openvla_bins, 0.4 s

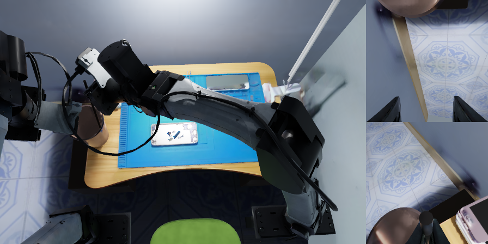R -231 -71 632, -83 0 56, 38 -73 57, 6. L -329 -4 553, -36 16 92, -4 98 -18, 47. Camera 1003, 1 -38 -93

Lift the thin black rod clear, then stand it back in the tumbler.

127 128 130 128 129 128 0 128 128 128 128 128 128 124
